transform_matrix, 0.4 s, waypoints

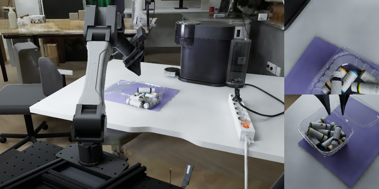R 514 144 132, 49 -52 -69, -83 -52 -19, 42. Camera -466 -406 500, 81 44 -39, 48 -88 0
matrix: 0.264 -0.829 0.493 0.514 -0.670 -0.525 -0.524 0.144 0.693 -0.192 -0.695 0.132; gripper: 0.042

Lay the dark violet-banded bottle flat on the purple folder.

matrix: 0.250 -0.872 0.422 0.511 -0.671 -0.470 -0.574 0.147 0.698 -0.140 -0.702 0.107; gripper: 0.041
